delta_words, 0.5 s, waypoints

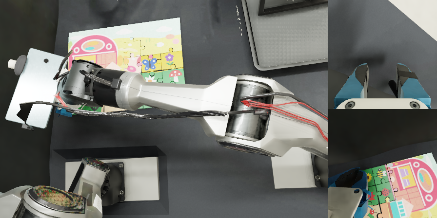R -357 650 173, -59 79 14, 24 0 97, 0. L -485 628 93, -23 96 16, -54 -26 80, 51. Camera 703, -16 96 21, 99 16 0

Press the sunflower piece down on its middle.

R right 19 up 33 away 6 tipnear 3 cw 3 tipleft 2 open 26 L right 0 tipaway 0 close 1
